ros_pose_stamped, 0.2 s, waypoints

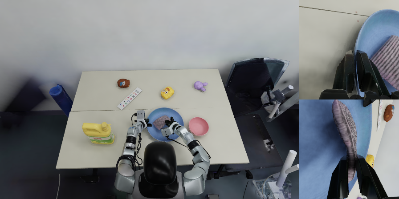R 406 -58 56, 63 48 -61, 51 34 79, 10. L 429 69 31, 69 -35 -64, -12 -92 37, 4. Camera -103 40 1098, 55 2 -84, 5 -100 1
right_pose: {position: {x: 0.4059, y: -0.0581, z: 0.0561}, orientation: {x: 0.413, y: 0.798, z: 0.397, w: 0.187}}
right_gripper: {position: 0.0100}
left_pose: {position: {x: 0.4287, y: 0.0685, z: 0.0308}, orientation: {x: 0.905, y: 0.015, z: 0.376, w: 0.199}}
left_gripper: {position: 0.0043}

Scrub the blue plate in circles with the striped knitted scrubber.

right_pose: {position: {x: 0.4071, y: -0.0539, z: 0.0581}, orientation: {x: 0.415, y: 0.796, z: 0.401, w: 0.184}}
right_gripper: {position: 0.0000}
left_pose: {position: {x: 0.4286, y: 0.0684, z: 0.0308}, orientation: {x: 0.905, y: 0.015, z: 0.375, w: 0.200}}
left_gripper: {position: 0.0000}
